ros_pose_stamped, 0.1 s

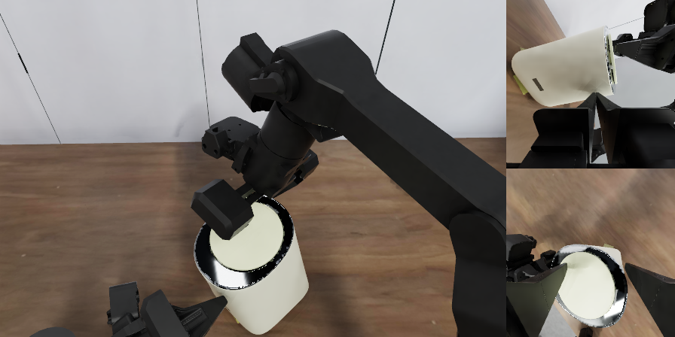R 308 -59 205, 12 32 -94, 66 -74 -16, 86. L 208 -11 153, 47 -88 -4, -21 -16 97, 1. Camera -14 -19 599, 71 -12 -69, -16 -99 0
right_pose: {position: {x: 0.3085, y: -0.0591, z: 0.2047}, orientation: {x: -0.925, y: -0.340, z: -0.112, w: 0.129}}
right_gripper: {position: 0.0860}
left_pose: {position: {x: 0.2079, y: -0.0109, z: 0.1528}, orientation: {x: 0.716, y: 0.084, z: 0.256, w: 0.644}}
left_gripper: {position: 0.0005}

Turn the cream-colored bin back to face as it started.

right_pose: {position: {x: 0.3015, y: -0.0460, z: 0.2033}, orientation: {x: -0.883, y: -0.429, z: -0.115, w: 0.152}}
left_pose: {position: {x: 0.1977, y: -0.0293, z: 0.1524}, orientation: {x: 0.726, y: 0.055, z: 0.237, w: 0.643}}
left_gripper: {position: 0.0000}
